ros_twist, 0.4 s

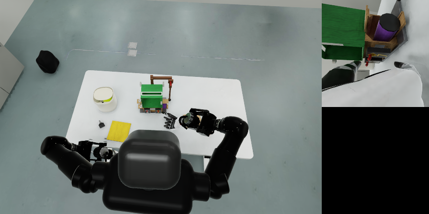R 430 -38 24, 64 76 -15, 0 -19 -98, 62, tips -26 124 205, -30 197 211, -39 127 163, -60 130 156, -82 134 150. L 185 92 -37, 30 -95 1, 0 -1 -100, 23, tips 28 114 189, 30 175 200, 37 127 148, 58 132 141, 79 136 135. Camera -81 -48 1099, 47 2 -88, 4 -100 -1

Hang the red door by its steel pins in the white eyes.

right_twist: {linear: {x: 0.000, y: 0.000, z: 0.000}, angular: {x: 0.00, y: 0.00, z: 0.00}}
right_gripper: {position: 0.066}
right_thumb: {thumb_x: 0.000, thumb_y: 0.000, thumb_z: 0.000}
right_index: {index_x: 0.000, index_y: 0.000, index_z: 0.000}
right_middle: {middle_x: 0.000, middle_y: 0.000, middle_z: 0.000}
right_ring: {ring_x: 0.000, ring_y: 0.000, ring_z: 0.000}
right_little: {little_x: 0.000, little_y: 0.000, little_z: 0.000}
left_twist: {linear: {x: 0.006, y: -0.015, z: -0.001}, angular: {x: 0.00, y: 0.00, z: 0.01}}
left_gripper: {position: 0.022}
left_thumb: {thumb_x: 0.000, thumb_y: 0.000, thumb_z: 0.000}
left_index: {index_x: 0.000, index_y: 0.000, index_z: 0.000}
left_middle: {middle_x: 0.000, middle_y: 0.000, middle_z: 0.000}
left_ring: {ring_x: 0.000, ring_y: 0.000, ring_z: 0.000}
left_little: {little_x: 0.000, little_y: 0.000, little_z: 0.000}
